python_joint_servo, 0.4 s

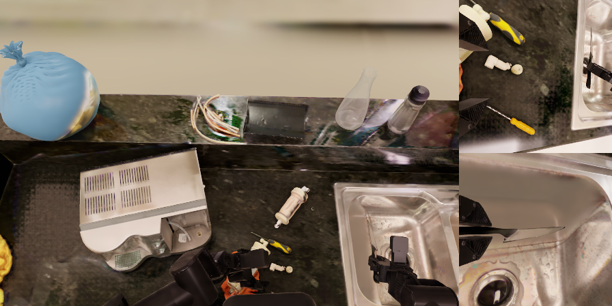R joints 15 -39 -4 -97 -45 46 -5, 371 -438 -27, 50 -2 -87, -6 -100 -1, 13. L joints -15 34 -53 -125 -7 56 -42, 296 -41 85, 10 -60 -79, -99 -11 -4, 64. Camera 45 44 1298, 49 3 -87, 3 -100 -2
right.servo_j([0.258, -0.688, -0.063, -1.689, -0.779, 0.806, -0.080])
right.gripper.move(0.013)
left.servo_j([-0.257, 0.592, -0.921, -2.189, -0.128, 0.975, -0.742])
left.gripper.move(0.064)

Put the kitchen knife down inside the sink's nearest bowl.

right.servo_j([0.097, -0.659, 0.090, -1.358, -0.631, 0.607, 0.082])
right.gripper.move(0.000)
left.servo_j([-0.510, 0.470, -1.086, -1.899, -0.152, 0.816, -0.922])
left.gripper.move(0.063)
